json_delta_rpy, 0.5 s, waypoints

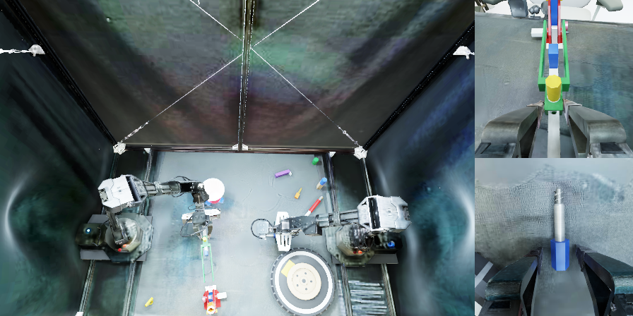R 17 -164 15, 1 17 -99, 100 -3 0, 36. L -6 139 78, -80 -13 -59, -16 99 -1, 19. Camera -213 27 1238, 44 -1 -90, 1 -100 2

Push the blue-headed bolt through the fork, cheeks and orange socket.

{"right": {"position": {"x": 0.0, "y": -0.9, "z": -0.6}, "rotation": {"roll": -0.1, "pitch": 0.0, "yaw": -0.1}, "grip": 0.00}, "left": {"position": {"x": 0.1, "y": 0.1, "z": 0.2}, "grip": 0.00}}
